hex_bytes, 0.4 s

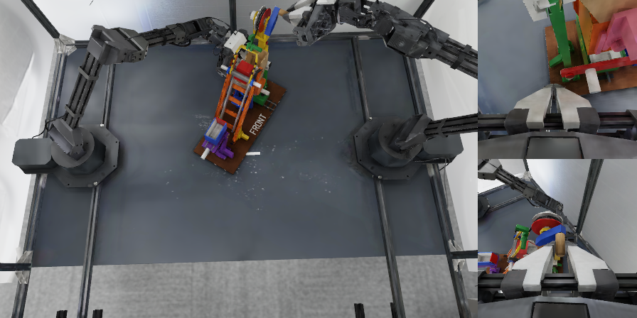R 113 632 559, -75 48 45, 51 0 86, 14. L 21 947 616, 68 65 -35, -59 20 -78, 1. Camera 968, -1 95 30, 100 1 0

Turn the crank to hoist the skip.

78280E8457F980780EFFF7FB7FD7FB800800800FC5
